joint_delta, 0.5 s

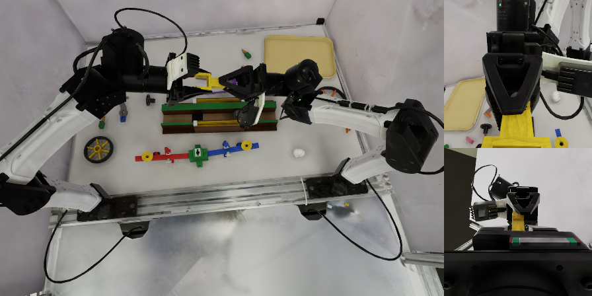R joints 46 85 54 58 -46 -90, 203 -22 402, -7 95 31, 30 31 -90, 17. L joints -49 84 90 -30 36 31, 201 16 403, 4 -95 -32, -96 5 -28, 37. Camera -145 5 885, 36 -2 -93, -9 -100 -2

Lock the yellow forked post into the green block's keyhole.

R493491497492496504522 L503496487497500495463
